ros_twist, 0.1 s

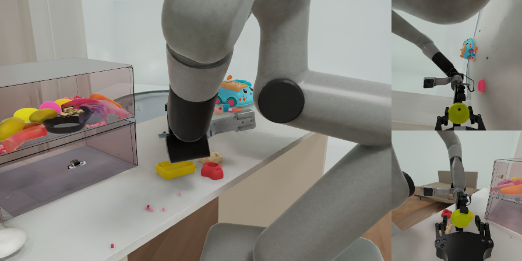R 236 -12 111, -25 97 0, 97 25 0, 69. L 233 3 111, 26 -97 0, -17 -5 -98, 48. Camera -4 907 380, 21 -92 -33, -97 -22 0

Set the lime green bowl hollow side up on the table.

right_twist: {linear: {x: 0.006, y: -0.026, z: 0.000}, angular: {x: 0.00, y: 0.00, z: 0.00}}
right_gripper: {position: 0.069}
left_twist: {linear: {x: -0.008, y: 0.027, z: 0.002}, angular: {x: 0.00, y: 0.00, z: 0.00}}
left_gripper: {position: 0.038}
